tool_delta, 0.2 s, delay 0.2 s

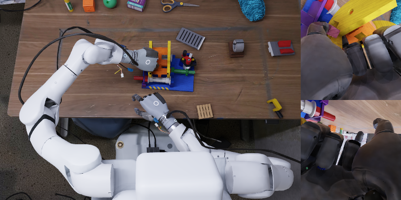R -64 1170 338, -51 80 30, 14 43 -89, 29, tips -57 -149 230, -55 -185 229, -25 -142 130, -7 -151 124, 12 -154 121. L -7 1145 532, 8 79 60, 100 -6 -4, 28, tips -53 147 226, -54 185 227, -20 146 129, -1 148 123, 18 153 118. Camera 1279, 0 96 29, 100 0 0

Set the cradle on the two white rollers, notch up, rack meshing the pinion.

R500500500500500500502i500501500 L505505501502499507472
